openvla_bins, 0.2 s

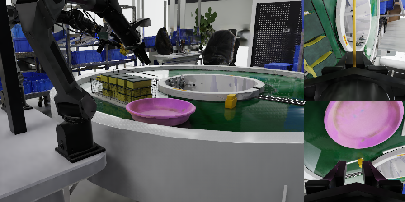R -26 -144 911, 52 71 48, -39 -30 87, 27. L -156 -271 1233, 77 35 54, 44 -89 -5, 5. Camera 327, 0 -97 -25

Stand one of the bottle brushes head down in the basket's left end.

128 128 129 128 127 128 80 116 106 150 80 105 104 0
